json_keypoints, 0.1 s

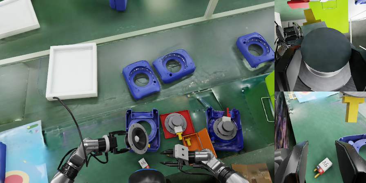R 166 -72 258, 9 92 -37, 99 -13 -10, 31. L 235 55 297, 15 -92 -35, 99 11 13, 52. Camera 47 34 1167, 42 -2 -91, -6 -100 0
{"right": {"points": [155.7, -183.1, 303.2, 140.7, -68.9, 260.8, 191.2, -75.7, 255.7]}, "left": {"points": [217.4, 166.4, 339.0, 270.9, 59.4, 301.7, 200.0, 51.4, 292.3]}}

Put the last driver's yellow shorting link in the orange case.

{"right": {"points": [155.6, -183.2, 303.4, 141.1, -69.1, 260.9, 190.9, -75.7, 255.9]}, "left": {"points": [201.6, 154.2, 342.4, 233.6, 45.3, 300.7, 203.6, 42.7, 295.6]}}
